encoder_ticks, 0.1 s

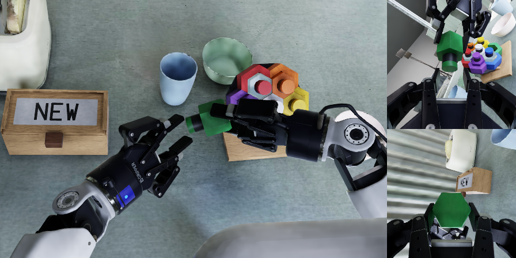R joints -11 -6 20 -105 6 19 50, 389 9 223, 42 88 -25, 11 -31 -94, 53. L joints 0 23 -27 -98 -126 -5 22, 380 70 200, 64 -77 2, -40 -36 -84, 42. Camera -24 178 845, 53 -17 -83, -11 -99 13
1917,1975,2277,858,2120,2262,2613,53,2045,2305,1741,929,612,1994,2302,42

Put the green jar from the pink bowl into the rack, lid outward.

1917,1975,2277,858,2120,2262,2613,12,2033,2291,1737,950,612,2010,2322,41
